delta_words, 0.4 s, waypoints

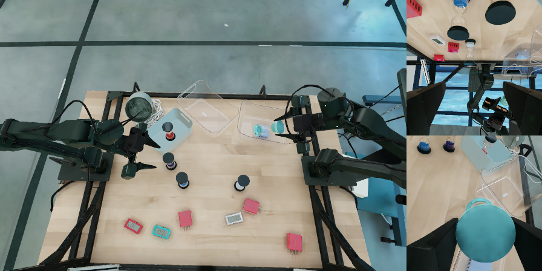R 268 687 344, -78 61 15, -10 -37 92, 46. L -160 721 247, 80 59 -10, 10 3 99, 69. Camera 935, 1 91 41, 100 -1 0

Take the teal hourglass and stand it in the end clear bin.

R right 68 down 82 away 50 tipnear 9 ccw 2 tipright 32 close 45 L left 62 down 39 near 34 tipaway 7 cw 9 tipleft 27 open 1
